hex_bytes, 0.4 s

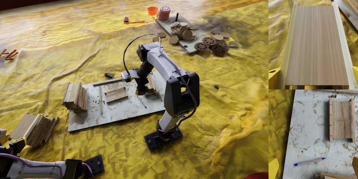R -18 557 400, -47 86 -18, -36 -1 93, 94. L -598 626 148, 14 59 79, 98 0 -17, 78. Camera 740, -2 83 56, 100 3 0

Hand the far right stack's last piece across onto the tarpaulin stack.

8048028038008008000008028008057FC8057F69C0
